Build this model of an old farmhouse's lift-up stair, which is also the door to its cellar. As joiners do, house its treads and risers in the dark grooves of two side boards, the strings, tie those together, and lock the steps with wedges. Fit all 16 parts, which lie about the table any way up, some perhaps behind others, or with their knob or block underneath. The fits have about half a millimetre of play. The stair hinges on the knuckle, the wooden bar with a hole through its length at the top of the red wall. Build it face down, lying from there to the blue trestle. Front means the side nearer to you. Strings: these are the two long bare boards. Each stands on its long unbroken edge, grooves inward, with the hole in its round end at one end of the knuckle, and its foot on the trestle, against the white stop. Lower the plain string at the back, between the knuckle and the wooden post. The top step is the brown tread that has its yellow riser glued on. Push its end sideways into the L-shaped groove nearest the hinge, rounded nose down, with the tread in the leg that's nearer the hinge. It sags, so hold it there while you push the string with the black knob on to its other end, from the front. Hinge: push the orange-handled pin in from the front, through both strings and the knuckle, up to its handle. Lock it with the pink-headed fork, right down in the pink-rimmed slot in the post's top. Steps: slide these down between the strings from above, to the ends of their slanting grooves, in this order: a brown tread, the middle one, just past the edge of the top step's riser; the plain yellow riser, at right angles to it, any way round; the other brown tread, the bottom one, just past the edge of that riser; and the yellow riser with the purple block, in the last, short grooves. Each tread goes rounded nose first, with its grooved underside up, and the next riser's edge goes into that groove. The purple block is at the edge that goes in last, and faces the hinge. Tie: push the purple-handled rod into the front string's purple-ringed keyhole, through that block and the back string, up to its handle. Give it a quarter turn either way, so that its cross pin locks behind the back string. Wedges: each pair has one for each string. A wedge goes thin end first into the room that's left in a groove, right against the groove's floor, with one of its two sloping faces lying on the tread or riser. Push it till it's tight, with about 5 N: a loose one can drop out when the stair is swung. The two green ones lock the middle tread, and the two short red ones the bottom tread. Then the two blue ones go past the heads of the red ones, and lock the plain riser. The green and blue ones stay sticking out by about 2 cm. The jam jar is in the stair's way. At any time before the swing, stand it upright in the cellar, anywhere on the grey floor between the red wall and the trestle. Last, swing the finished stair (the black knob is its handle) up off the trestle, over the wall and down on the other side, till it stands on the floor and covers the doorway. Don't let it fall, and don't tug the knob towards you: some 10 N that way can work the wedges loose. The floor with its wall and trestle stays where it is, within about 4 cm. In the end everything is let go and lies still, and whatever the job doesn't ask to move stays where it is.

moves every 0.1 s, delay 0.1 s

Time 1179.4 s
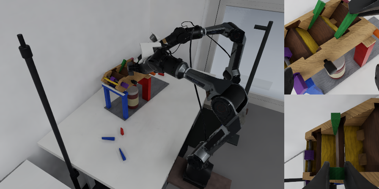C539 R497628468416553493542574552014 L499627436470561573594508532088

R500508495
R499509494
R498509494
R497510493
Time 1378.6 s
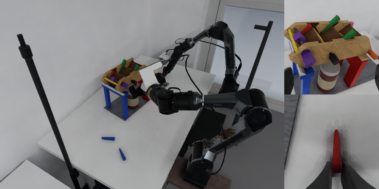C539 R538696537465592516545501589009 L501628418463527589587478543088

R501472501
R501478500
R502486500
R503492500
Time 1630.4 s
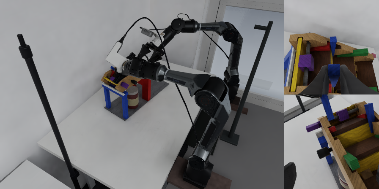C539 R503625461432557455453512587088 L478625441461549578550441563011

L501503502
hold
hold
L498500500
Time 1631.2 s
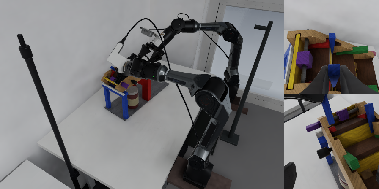C539 R503625461432557455453512587088 L479626442461549578550441563011

hold
hold
hold
hold
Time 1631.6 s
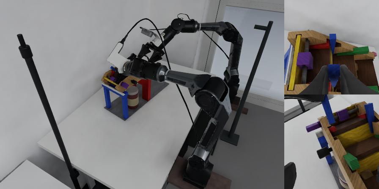C539 R503625461432557455453512587088 L479626442460549577551441563011

hold
L501502501501499500490
L502504502
L502505503
L502505504
L502505504
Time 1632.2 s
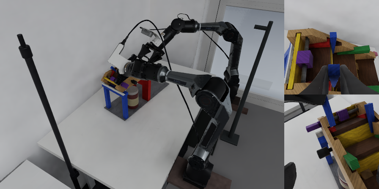C539 R503625461432557455453512587088 L479628443460549577550441563011

L503505504
L503505503
L504506502
L504505502
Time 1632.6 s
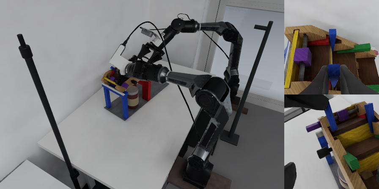C539 R503625461432557455453512587088 L480630444459549577550441563011

L504505501
L504503501
L503502502
L502501501
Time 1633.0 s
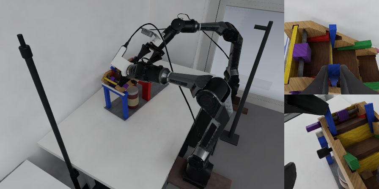C539 R503625461432557455453512587088 L482631444459548577550441563011

L502502501
L501503500
L500504499
L501503500
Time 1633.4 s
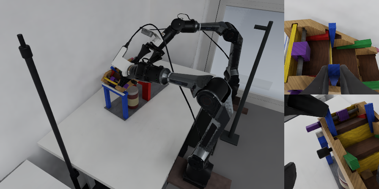C539 R503625461432557455453512587088 L482631444459548578550441563011

L501503501
L502502502
L503501503
L503501502
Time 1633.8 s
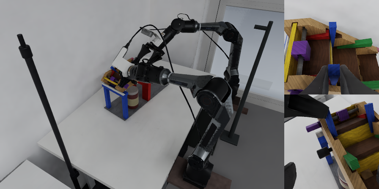C539 R503625461432557455453512587088 L482632445459548578551441563011

L502502501
L500501498
L499500497
L500502498
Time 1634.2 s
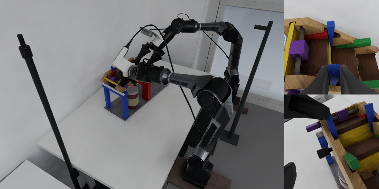C539 R503625461432557455453512587088 L483632445459548578551441563011

L501504500
L501504500
L501503499
L501502500
L501502500
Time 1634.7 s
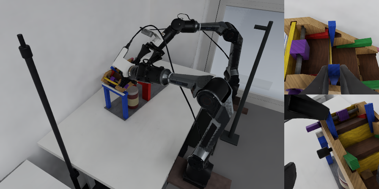C539 R503625461432557455453512587088 L482632445459548578550441563011

L501502500
L501502500
L501502500
L501502500
L501502500
L501502500
L501502500
L501502500
hold
L500499499
L499497498
L501500499
L502502501
L503504503
L503506503
L504509504
L505510505
L506510506
L506510506
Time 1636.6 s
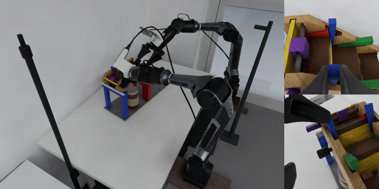C539 R503625461432557455453512587088 L483634445458548578550441563011

L505508505
L503506504
L503505503
L503505503
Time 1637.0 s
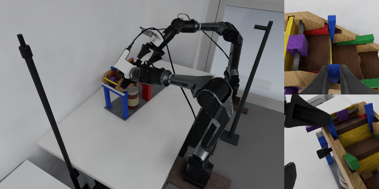C539 R503625461432557455453512587088 L484635446458547578550441563011

L503505503
L503505503
L503505502
L503505503
L502505502
L502504502
L502504502
L502505502
L502504502
L501503501
L501501501
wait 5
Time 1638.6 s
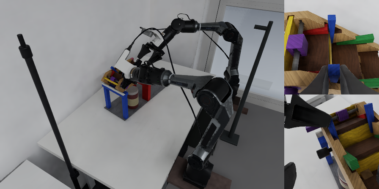C539 R503625461432557455453512587088 L484635446458547577550441563011

hold
hold
L500501500500500499514
L500500500500500499507
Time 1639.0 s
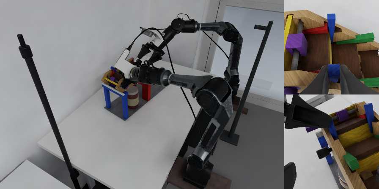C539 R503625461432557455453512587088 L484635446459548578551441563012

hold
L497500499
L497499499
L497499499
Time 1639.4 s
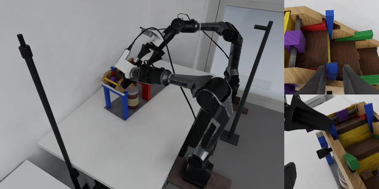C539 R503625461432557455453512587088 L485636447461549578551441563018

L496499499
L498497496
L500495493
L501494491
L501493489
L502491487
L501490487501497502500
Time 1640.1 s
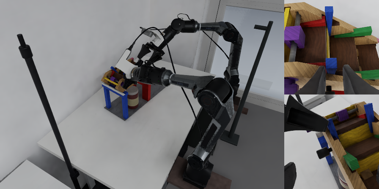C539 R503625461432557455453512587088 L487635445462550578551441563018

L500490487501497502500
L499491488501497501500
L498492488501497501500
L498492488501497501500
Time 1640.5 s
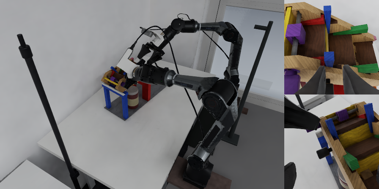C539 R503625461432557455453512587088 L489633442463550578551441563018

L497493490502497502500
L496495493502497502500
L495496495501497502500
L495496496501497502500
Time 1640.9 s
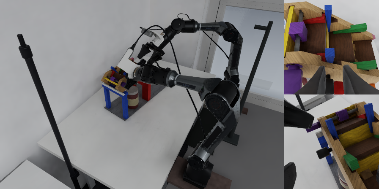C539 R503625461432557455453512587088 L489632441463550578551441563018

L495496496502497502500
L495495496502497502500
L494496496502496501500
L494496497502496501500
L494495497502496501500
L494495496502497502500
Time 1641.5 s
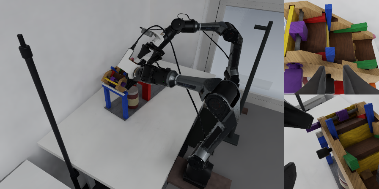C539 R503625461432557455453512587088 L489632441463551578551441563018

L493495496502497502500
L494495497502497502500
L494495497502497502500
L494495497502497502500
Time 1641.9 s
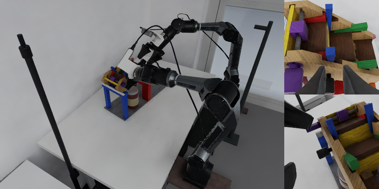C539 R503625461432557455453512587088 L489632441463551578550441563018

L494495497502497502500
L494495497502497502500
L494495497502497502500
L494496497502497502500
L495497498501497502500
L496498498
L498499499
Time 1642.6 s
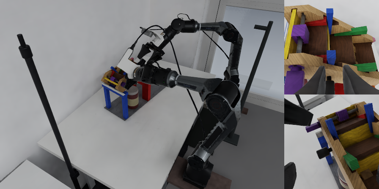C539 R503625461432557455453512587088 L488631440461549578550440563018

L498499499
L498500499
L498500499
L498500499
L498500499
L498500499
L498500499
L498500499
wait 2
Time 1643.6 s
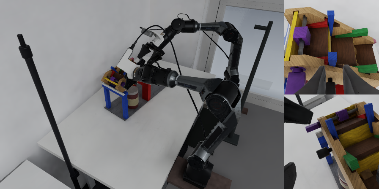C539 R503625461432557455453512587088 L488631440459549577550441563018

hold
hold
hold
L502492499498504502483
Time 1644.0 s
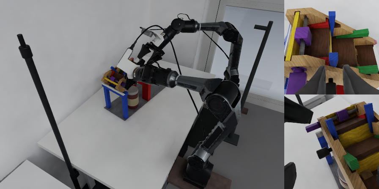C539 R503625461432557455453512587088 L488631440459549577549441564018

L505483499496508503483
L501483502492511506495
L496487504490513509500
L490498506489513510500
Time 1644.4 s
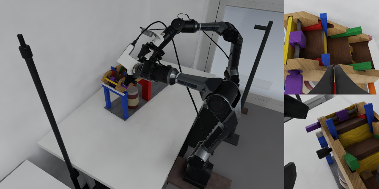C539 R503625461432557455453512587088 L488626440463551578559448562000

L488506506489512509500
L488507506490511509500
L492504505493507506500
L493502504495506505500
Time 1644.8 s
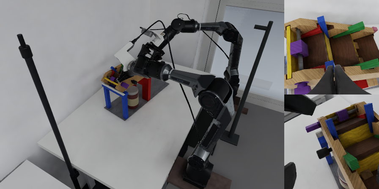C539 R503625461432557455453512587088 L485629440467556576569459560000

L493502504495506505500
L492502504495507505500
L492503504495507506500
L493502503496506505500
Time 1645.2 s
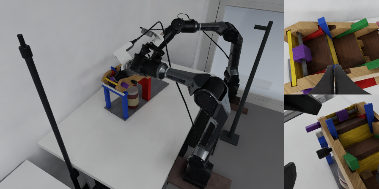C539 R503625461432557455453512587088 L483630441469559575575467557000

L496500503498504503500
L497499502
L498498501
L499498501
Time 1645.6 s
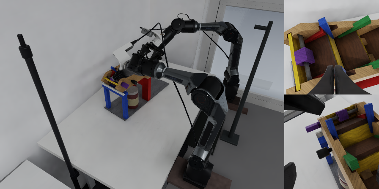C539 R503625461432557455453512587088 L482631441469560574577470556000

L499497501
L499497501
L499497501
L499497501
L499497501
L499498501
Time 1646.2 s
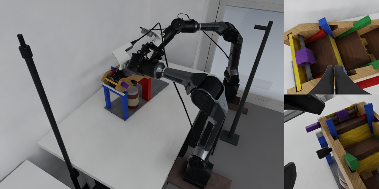C539 R503625461432557455453512587088 L481631441469560574578471556000

hold
hold
hold
hold
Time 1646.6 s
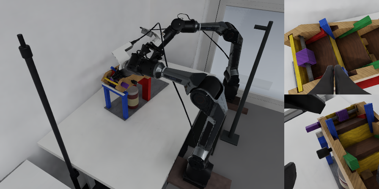C539 R503625461432557455453512587088 L481631441470560574578471555000

hold
hold
hold
hold
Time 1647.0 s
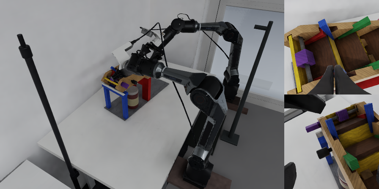C539 R503625461432557455453512587088 L481631441470559575578470555000

L498502501498502502500
L496503502496504503500
L494504502495505505500
L495504501496504504500
L497503499497502503500
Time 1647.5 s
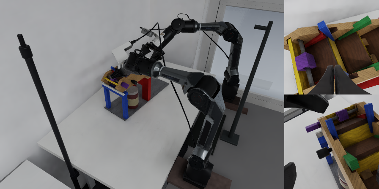C539 R503625461432557455453512587088 L480631442471561574581474552000

L499502499
hold
hold
hold
